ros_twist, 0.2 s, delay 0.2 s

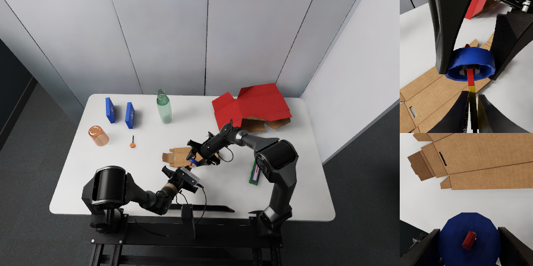R 238 -10 89, -16 62 -77, -30 -77 -56, 50. L 198 16 80, 78 -40 -48, -51 -85 -12, 6. Camera -158 -40 978, 51 1 -86, 2 -100 0

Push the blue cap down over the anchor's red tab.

right_twist: {linear: {x: -0.019, y: 0.014, z: -0.007}, angular: {x: 0.00, y: 0.00, z: 0.00}}
right_gripper: {position: 0.007}
left_twist: {linear: {x: 0.001, y: 0.002, z: 0.000}, angular: {x: 0.00, y: 0.00, z: 0.00}}
left_gripper: {position: 0.000}
